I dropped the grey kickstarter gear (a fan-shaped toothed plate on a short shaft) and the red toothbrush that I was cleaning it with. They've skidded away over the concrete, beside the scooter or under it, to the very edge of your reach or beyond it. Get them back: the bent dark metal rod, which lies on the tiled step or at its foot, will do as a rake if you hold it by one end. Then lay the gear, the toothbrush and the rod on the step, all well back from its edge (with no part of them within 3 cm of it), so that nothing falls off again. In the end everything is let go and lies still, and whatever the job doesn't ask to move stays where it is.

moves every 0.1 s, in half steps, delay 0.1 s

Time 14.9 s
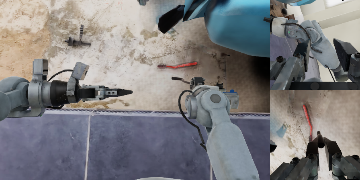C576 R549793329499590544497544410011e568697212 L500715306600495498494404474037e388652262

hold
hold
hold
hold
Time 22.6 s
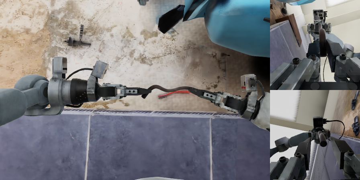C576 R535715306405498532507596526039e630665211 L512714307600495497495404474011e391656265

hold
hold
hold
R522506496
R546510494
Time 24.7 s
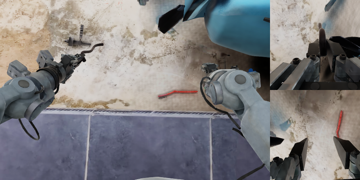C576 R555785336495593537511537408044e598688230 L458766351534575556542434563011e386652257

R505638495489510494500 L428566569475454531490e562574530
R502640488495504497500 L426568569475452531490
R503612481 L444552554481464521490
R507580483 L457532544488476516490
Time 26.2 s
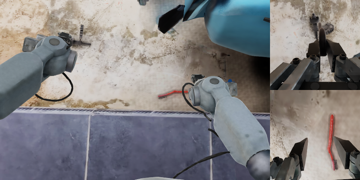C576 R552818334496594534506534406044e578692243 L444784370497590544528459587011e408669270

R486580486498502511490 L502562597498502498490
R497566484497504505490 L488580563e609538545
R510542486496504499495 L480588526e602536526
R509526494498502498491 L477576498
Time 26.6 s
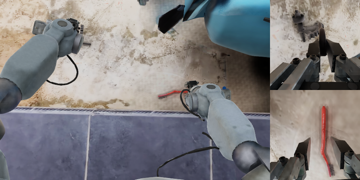C576 R550830332492594533504534406032e570691250 L446799383499590544529459586011e425674279

R506518499498500500492 L481552495
R504512497498500500491 L489518498492498503490
R508506497500502498494 L496502487487498504490
R504502497500500500477 L501494480490498502490
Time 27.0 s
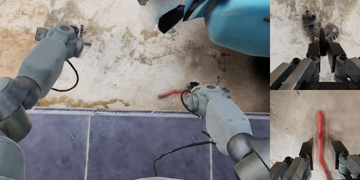C576 R550832333492594533504533406022e566690254 L444805381497592538529464589011e433677281

R500502498500500500479 L500496465494498499490
R502502498500500500489 L495500444494498501490
R502502498500500500492 L494500430
R502502498500500500492 L498502417494502499490
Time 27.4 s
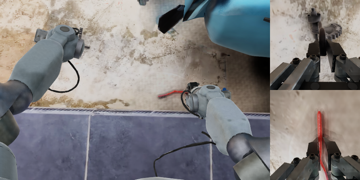C576 R550833332492594533504534406009e566690254 L444804373495593535527467590011e425676276

R502500498500500500492 L499504409492500499490
L499504407492500499490e453510435
Re507496507 L501504407494500499490e457510434
Re508496509 L496504405493498497490
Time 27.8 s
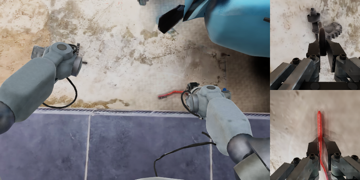C576 R550832332491594533501534406009e567690254 L442804356495595532527471592011e415677266

L496504405492500499490
L498504425494500501490
L501502445
L501502469
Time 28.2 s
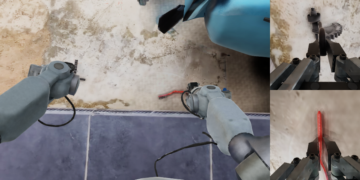C576 R550833332492594533504534406009e568689254 L441804342495596529527473593011e408676258

L499504484
L499504492
L499504492
L497504492
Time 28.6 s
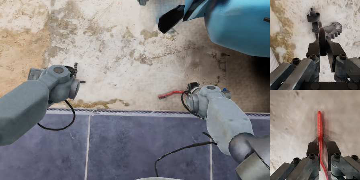C576 R550833332492594533504534406009e568690254 L441804341495596529527473593011e407676257

L497504494
L499502494
L499502494
L499502496
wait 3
R500486502 L500484500
R501472504 L499466506
R497434509 L503422516
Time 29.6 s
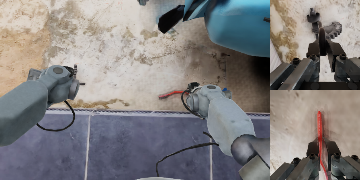C576 R552830332493594532504533406009e574690250 L441802339495596527527476593011e404674257

R490400512 L506384525
R483372517 L517356530
R478360516 L527344526506502497490e453456488
R480358513 L539348514505502493490e463464482
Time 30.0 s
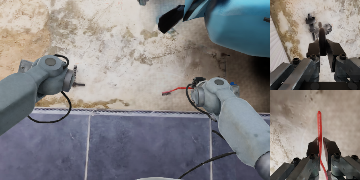C576 R552809332493595531504532405009e589690239 L441778338493597525527478594011e395665255

R486358512 L544356507507500491490
R491376493504502501492 L548394470503500479490
R494392477 L555426438501502467490
R497434434502506502492 L551464402499500460490e455466400
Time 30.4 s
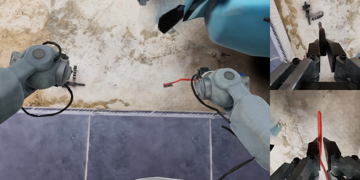C576 R551784329493594532502532405009e600688229 L449758330507597523522476594011e386657247

R503460408502510502492e515502398 L554484386498498452490e462468381
R504484378500512502492e503502374 L549496370494498450490
R504492367501516504492 L542496375494498452490
R509502373500512502492 L544498377494498454490e506486365
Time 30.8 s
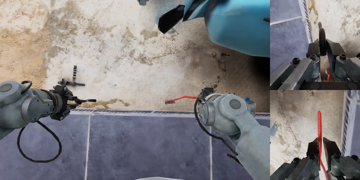C576 R553779307496594534493534406009e604686210 L462757303542589518513474596011e380649225

R509508381498510500492e486482383 L542502375494496454490e530508349
R507518397e472486391 L533516393497494468490
R502528404 L520532412497494484490
R507524432 L521526444501498494490e542522426
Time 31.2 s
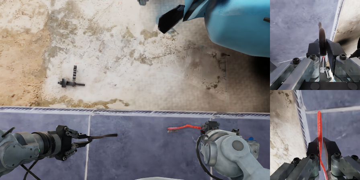C576 R554783286497594534489533406009e602682190 L471761279562576516505476597011e384649203

R506516452e479488449 L516522465e549532429
R505506483e478496467 L506506497
R503502493 L496498513
R503498504 L497496517
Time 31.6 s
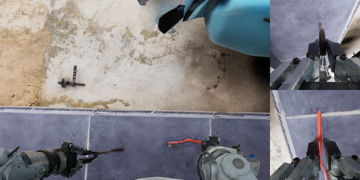C576 R555785279497594533489533406009e600680183 L473764272563576515505477597011e389651194

R501498504 L499496516
L498496514
L498494514
L500496512
L501496508
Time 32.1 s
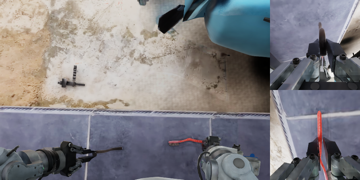C576 R555785280497594533489533406009e600680183 L472764273563576516505476597011e389651194

L501498506
hold
hold
hold
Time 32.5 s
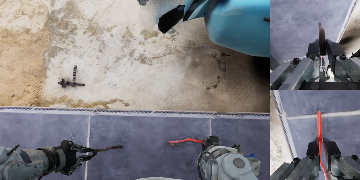C576 R555785280497594533489533406009e600681183 L472764274563576516504475597011e390653194

hold
R500504500 L500514500
R500508500 L500526500
R502516500 L486544500e536536482
R502520498e474508488 L470556505e541544481
R502522498e469508487 L456564513
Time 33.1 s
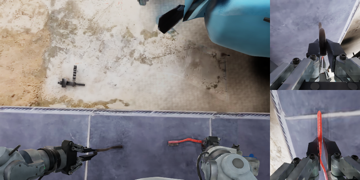C576 R555787281497594534490534406009e598681183 L471770275564575517505474597011e394657194

R503524493 L446566517
R505522495 L451574512
R504514497 L459576511e538550510
R502506500 L475560506e541544503
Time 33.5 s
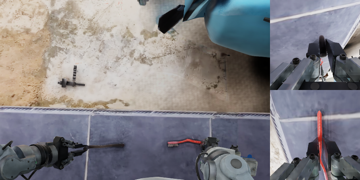C576 R555791279497594533489533406009e595682181 L463783279563575517505474596012e398664196

Re487502492 L481544505
R500502502500500500522e487502492 L488524500498500502522
R501504496500500500522 L493512495498500500522
R501504496500500500518 L499504494498500500518
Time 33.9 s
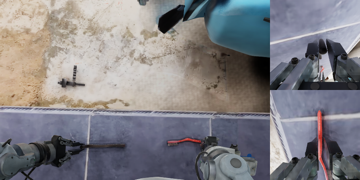C576 R555791280497594534489534406025e593683181 L460789280563576517504475597027e402669197

R500502498500500500505 L500502498498500500505
hold
hold
hold
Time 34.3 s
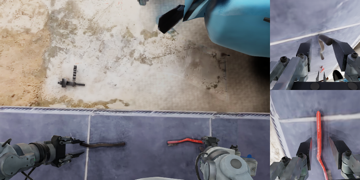C576 R555791280497594534489533406030e593683181 L460789280563576517504475597031e402669197

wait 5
R502484498 L496484499
R502470498 L491468497
R504438499 L485452509508508509500
R508414499 L481444521511518516500e482474489
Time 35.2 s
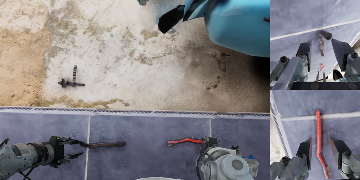C576 R555786278497594533489532406030e595681179 L458784280561578516507475596031e400667197

R515392506502500500516e513474469 L486460547519534531500e483492517
R522382509502500500516e509476468 L486482571529546542500
R518406509502500502516 L495486580532552543507
R513432508504500501508 L494490576530552546507
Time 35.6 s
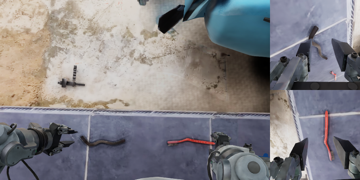C576 R559765279497594533489533406046e598677174 L454780291541590515544467583033e396666203

R507468503 L496492576528552544508
R500488502e480502489 L496492576528552544500
Re474506488 L494492576528550546505
L496494574528550546500
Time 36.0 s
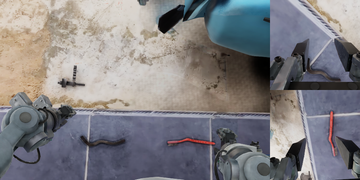C576 R560761279497594534489534406050e598675173 L451779307514596524581476553041e394669215

L496494572528552544505
L491496570528552546500
L489502567526550546505e511516541
Re483504495 L492508564524548545500
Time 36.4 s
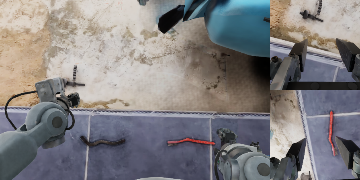C576 R560761279497594534489534407050e596676172 L448777323492590543599501514046e396672226

Re481504493 L497534557518538534500
L498560551514528524500
L495594543507516515500
L498620537501506506500
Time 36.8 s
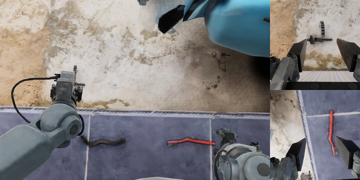C576 R560761279497594534489534407050e595676171 L449788334487582555598519494048e402677233

L494598527
L488572516e549532516
L491534510e529518503
L496512503
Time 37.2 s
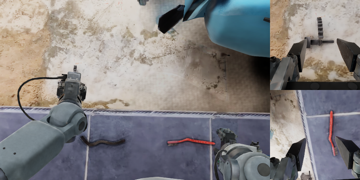C576 R560761279497594534489534407050e595676171 L448803338487582556598520493048e411684238

hold
hold
hold
hold
hold
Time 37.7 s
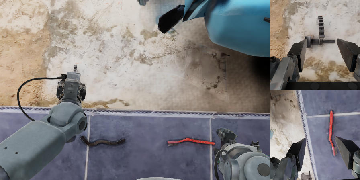C576 R560761279497594534489534407050e595676171 L448803338486582556598521493048e412684238

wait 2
L499512506
L496524515
L492544526500498500496
L489560532
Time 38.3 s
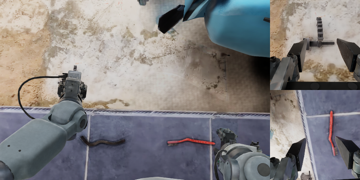C576 R560761279497594534489534407050e595676171 L448808341487582556598519494047e416686241

L485558531498498502491
L480548528498498502493
L483534521500500502493
L488524514
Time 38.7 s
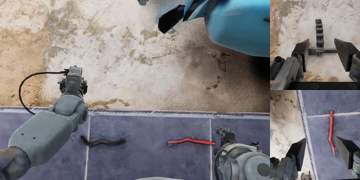C576 R560761279497594534489534407050e595676171 L447817348487582556598519494039e424689248

L492514503498500502462
L496504501498500502463
L498500498500500500476
L500502498500500500490
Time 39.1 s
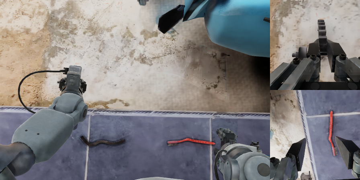C576 R560761279497594534489534407050e595676171 L446819349486582556598520494011e426689249

L500502498500500500490
L500502498500500500490
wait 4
L500486500
L500472502
L499432508
L500398512
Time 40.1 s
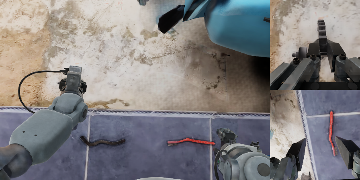C576 R560761279497594534489534407050e595676171 L446814347486583554598521494011e421687247

L506372513
L514362510
L513358506
L511360504e447468464
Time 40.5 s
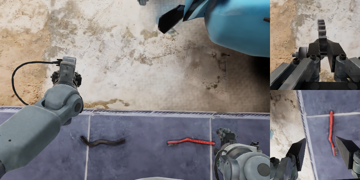C576 R560761279497594534489534407050e595676171 L445789347485583554598521494011e407681240

L506380485e453468459
L500400464
L490436427
L486460405
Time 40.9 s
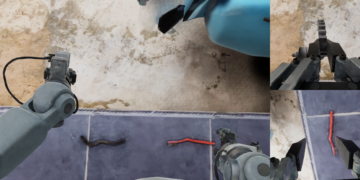C576 R560761279497594534489534407050e595676171 L444769340486582556598520494011e397672231

L481484384
L477492376
L477496372500500502490
L476496370
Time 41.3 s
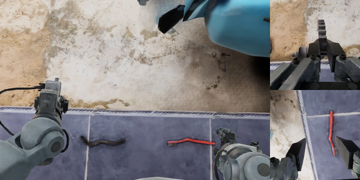C576 R560761279497594534489534407050e595676171 L439768315486582556598521495011e388661219

L480502382
L480510390
L480514402
L480516406e494472463
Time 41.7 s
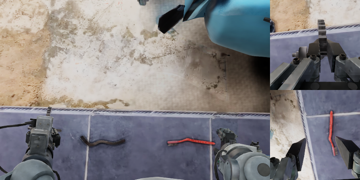C576 R560761279497594534489534407050e595676171 L435770292486582556598520495011e383652211

L484514430e499482468
L487512449
L495502481
L499500494
